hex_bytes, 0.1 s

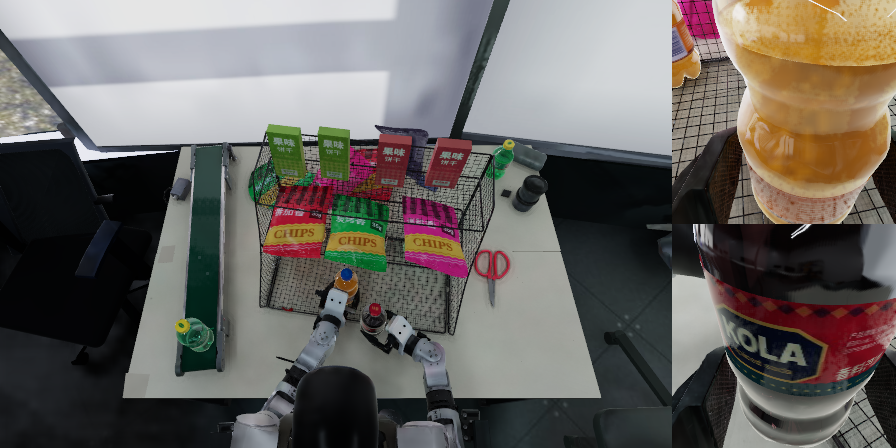R 66 1044 284, -80 24 56, 58 2 82, 61. L 4 1044 379, 32 30 90, 94 2 -35, 61. Camera 1108, -2 88 48, 100 2 0

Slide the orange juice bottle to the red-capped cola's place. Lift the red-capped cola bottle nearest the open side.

7FE7F27DE83C7FB7E8BF87FA7FD80780080F808C0A
